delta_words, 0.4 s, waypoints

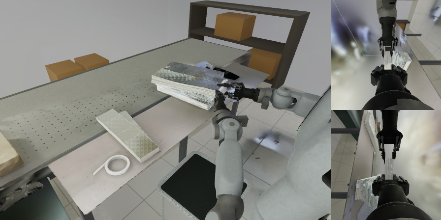R 275 501 926, -92 1 38, -1 -100 0, 33. L 251 501 872, 6 0 100, 0 100 0, 32. Camera 688, 0 57 82, 100 0 0

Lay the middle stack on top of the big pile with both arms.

R right 21 up 1 away 40 cw 17 close 33 L right 6 up 1 away 51 cw 18 close 32
